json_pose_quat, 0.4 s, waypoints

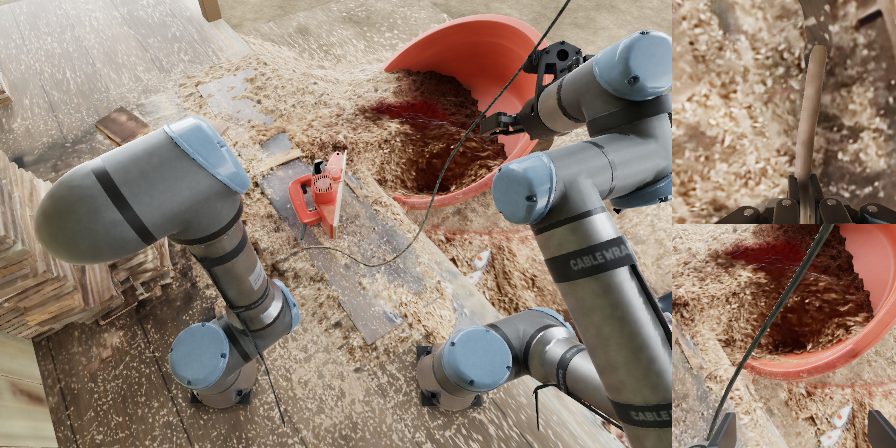R 375 -328 417, 52 0 -86, 0 -100 0, 88. L 412 434 4, -1 0 -100, -15 99 0, 10. Camera -150 14 926, 52 -1 -85, 1 -100 1
{"right": {"position": [0.375, -0.328, 0.417], "rotation": [0.000, 0.963, -0.001, 0.268], "gripper": 0.088}, "left": {"position": [0.412, 0.434, 0.004], "rotation": [0.003, 0.073, -0.997, -0.001], "gripper": 0.010}}

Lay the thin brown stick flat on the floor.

{"left": {"position": [0.413, 0.433, -0.005], "rotation": [0.002, 0.073, -0.997, 0.002], "gripper": 0.040}}
